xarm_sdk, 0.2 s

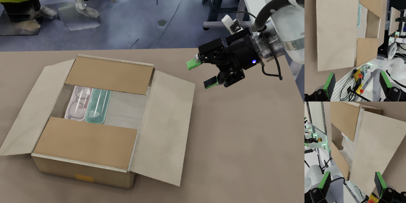R 485 -208 195, -5 83 -56, 2 -56 -83, 87. L 388 316 193, 3 -83 -56, 1 -56 83, 86. Camera -99 -88 826, 62 -1 -78, -1 -100 0
right.set_servo_cartesian([484.6, -207.6, 195.2, -124.0, 0.6, 3.2])
right.set_gripper_position(846)
left.set_servo_cartesian([387.8, 316.2, 193.2, 124.2, -0.2, 1.6])
left.set_gripper_position(844)

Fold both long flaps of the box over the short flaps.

right.set_servo_cartesian([481.6, -207.1, 180.2, -123.3, 0.6, 3.3])
right.set_gripper_position(850)
left.set_servo_cartesian([387.7, 318.5, 179.3, 123.5, 0.5, 2.0])
left.set_gripper_position(847)
